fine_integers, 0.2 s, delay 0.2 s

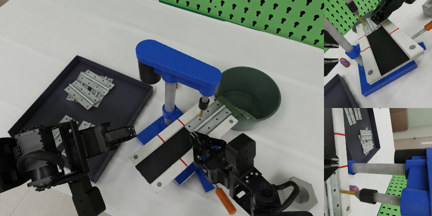R 488 -49 186, 46 83 -32, 87 -49 0, 0. L 411 92 229, 71 -27 -65, -31 71 -63, 16. Camera 216 -96 772, 46 23 -86, 45 -89 0
48833,-4928,18605,-18652,-10966,-13340,0,41137,9184,22918,-7301,22646,-6781,1641

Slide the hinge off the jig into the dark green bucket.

50586,-3817,16333,-18345,-11069,-13390,0,40052,12963,22054,-10840,21389,-7956,1765
